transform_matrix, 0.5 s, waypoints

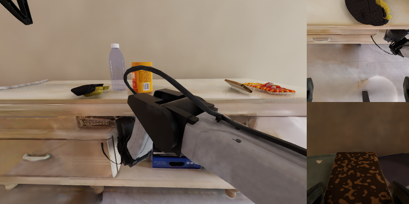R 565 62 -188, 96 -28 -5, -28 -96 1, 74. L 269 266 188, 47 2 -88, 1 -100 -2, 98. Camera 54 -6 105, 95 3 -32, 3 -100 -2
right matrix: 0.053 -0.282 0.958 0.565 -0.009 -0.959 -0.282 0.062 0.999 0.007 -0.053 -0.188; gripper: 0.074
left matrix: 0.882 0.012 0.472 0.269 0.000 -1.000 0.024 0.266 0.472 -0.021 -0.881 0.188; gripper: 0.098

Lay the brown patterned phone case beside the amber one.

right matrix: 0.033 -0.272 0.962 0.564 -0.005 -0.962 -0.272 0.065 0.999 0.004 -0.033 -0.177; gripper: 0.055
left matrix: 0.881 0.012 0.473 0.269 0.001 -1.000 0.024 0.266 0.473 -0.021 -0.881 0.188
